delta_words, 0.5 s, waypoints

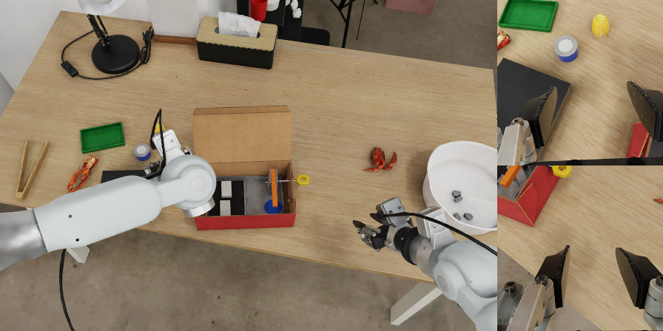R 250 896 359, -28 77 58, 91 1 42, 43. L -198 919 523, -31 77 56, 89 2 46, 62. Camera 1049, 0 88 48, 100 0 0

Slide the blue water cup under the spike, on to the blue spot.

R right 1 down 1 tipaway 0 open 1 L left 70 down 89 away 66 tipaway 5 ccw 10 tipleft 2 open 1
